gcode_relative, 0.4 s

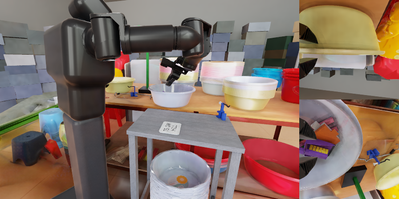R 572 -47 182, 27 72 -64, 68 34 66, 33. L 427 563 124, 90 43 -1, 0 0 100, 27. Camera -275 -706 360, 68 68 -28, 71 -71 0

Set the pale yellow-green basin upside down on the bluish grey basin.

T2 G91 G1 X16.5 Y8.4 Z-0.5 A0.1 B0.0 C0.1 S0.0
